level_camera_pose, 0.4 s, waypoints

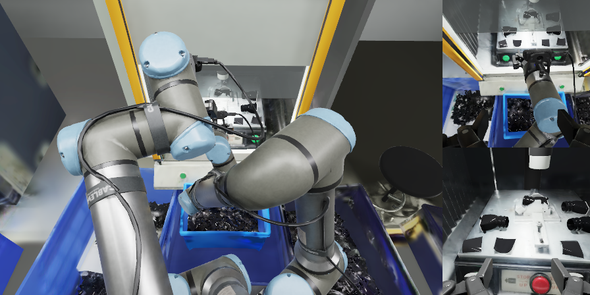R -26 772 774, -5 48 88, 100 1 5, 77. L -81 499 520, 3 88 48, 100 -2 -3, 87. Camera 844, 0 77 64, 100 -1 0
R494693444495548588600501505077 L480625380503588548600498497087

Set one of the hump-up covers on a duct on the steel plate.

R471699456480542589598503520058
